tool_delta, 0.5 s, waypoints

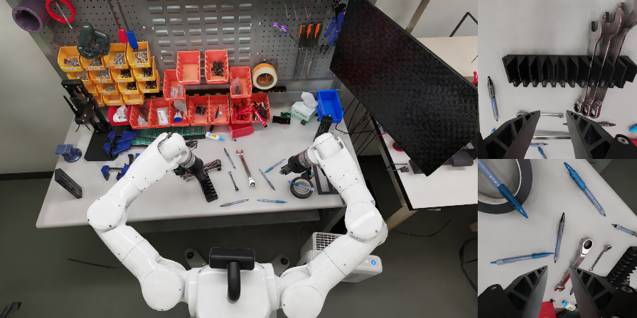R 199 1082 623, -44 88 17, -75 -25 -61, 24. L -158 1102 616, 31 94 14, -41 0 91, 29. Camera 1216, 0 85 53, 100 0 0

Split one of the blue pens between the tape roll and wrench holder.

R499492496520509471499 L499500499500500500499
